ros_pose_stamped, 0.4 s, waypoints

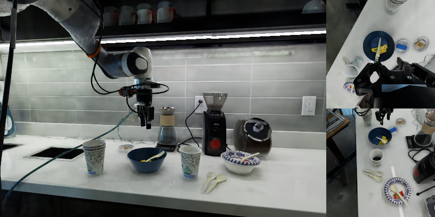R 576 285 185, 4 -1 -100, 2 100 -1, 60. Camera 253 -405 347, 51 85 -10, 86 -52 0
pose: {position: {x: 0.5760, y: 0.2845, z: 0.1849}, orientation: {x: 0.008, y: 1.000, z: -0.004, w: 0.019}}
gripper: {position: 0.0598}

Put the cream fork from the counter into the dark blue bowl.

pose: {position: {x: 0.5698, y: 0.2872, z: 0.1823}, orientation: {x: 0.001, y: 1.000, z: -0.001, w: 0.000}}
gripper: {position: 0.0597}
